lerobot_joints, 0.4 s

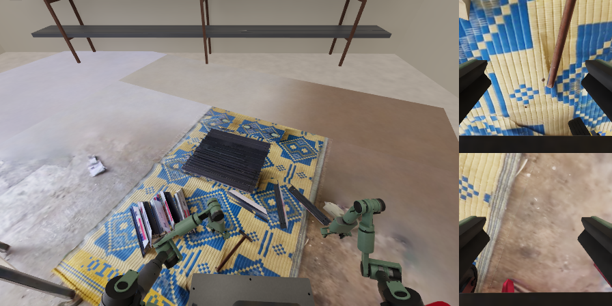R joints 128 -68 -72 -101 27 143 9, 414 -457 309, 1 0 -100, -2 -100 0, 75. L joints 39 90 -49 -79 -47 106 -34, 441 168 198, -9 -7 -99, -50 -86 11, 75. Camera -43 76 1418, 70 3 -72, 4 -100 -1
{"right_j1.pos": 128.1, "right_j2.pos": -67.6, "right_j3.pos": -71.5, "right_j4.pos": -101.0, "right_j5.pos": 26.9, "right_j6.pos": 143.0, "right_j7.pos": 9.0, "right_grip.pos": 100, "left_j1.pos": 38.9, "left_j2.pos": 89.6, "left_j3.pos": -48.9, "left_j4.pos": -78.9, "left_j5.pos": -47.4, "left_j6.pos": 106.4, "left_j7.pos": -34.1, "left_grip.pos": 100}

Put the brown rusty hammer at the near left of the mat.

{"right_j1.pos": 128.2, "right_j2.pos": -67.6, "right_j3.pos": -71.5, "right_j4.pos": -101.0, "right_j5.pos": 26.9, "right_j6.pos": 143.0, "right_j7.pos": 9.0, "right_grip.pos": 100, "left_j1.pos": 33.0, "left_j2.pos": 94.7, "left_j3.pos": -26.9, "left_j4.pos": -62.6, "left_j5.pos": -55.6, "left_j6.pos": 87.1, "left_j7.pos": -32.9, "left_grip.pos": 100}
